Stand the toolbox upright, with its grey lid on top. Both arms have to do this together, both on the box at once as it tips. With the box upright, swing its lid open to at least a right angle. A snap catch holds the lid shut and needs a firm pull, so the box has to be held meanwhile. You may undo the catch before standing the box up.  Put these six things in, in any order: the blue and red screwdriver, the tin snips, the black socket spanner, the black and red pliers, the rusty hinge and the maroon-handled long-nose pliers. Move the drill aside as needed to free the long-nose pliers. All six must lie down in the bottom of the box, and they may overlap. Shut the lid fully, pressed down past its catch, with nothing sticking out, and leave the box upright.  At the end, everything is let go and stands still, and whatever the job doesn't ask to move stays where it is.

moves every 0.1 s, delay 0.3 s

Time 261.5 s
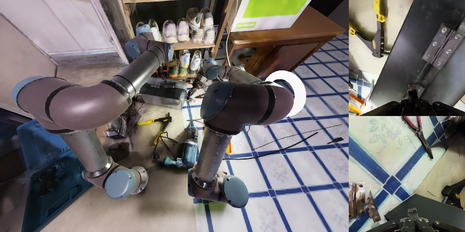C562 R522672379454583469448447433000 L477635391529594481480526594000

L427504520501523482500
L427504518502522482500
L427504515503521481500
L428504513505519481500
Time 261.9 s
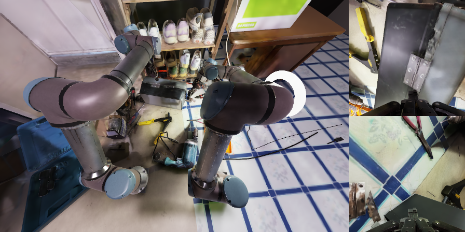C562 R522672379454583469448447433000 L461636397535590474503527596000

L430504510506518481500
L433504508506516481500
L437504506506515482500
L442504504507513483500
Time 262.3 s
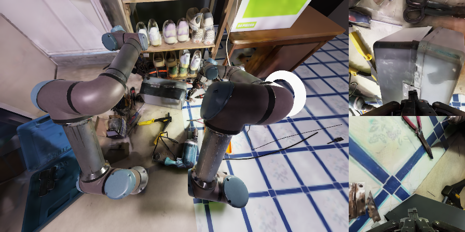C562 R522672379454583469448447433000 L444636401544584469524523594000

L448504502507511485500
L454504501506510487500
L461503500505508489500
L469503500504506491500
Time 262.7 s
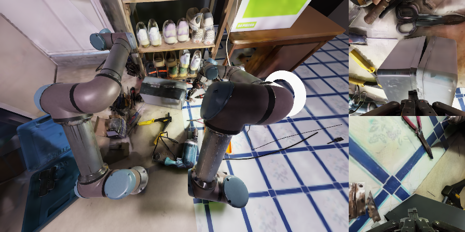C562 R522672379454583469448447433000 L428637402552579467538513591000

L478503499503504493500
L486503499502502495500
L492502499501501497500
L495502500
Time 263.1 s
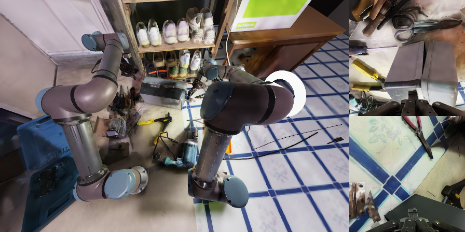C562 R522672379454583469448447433000 L419637402557576467546504589000

L497502500
L499502500
L499502500
hold
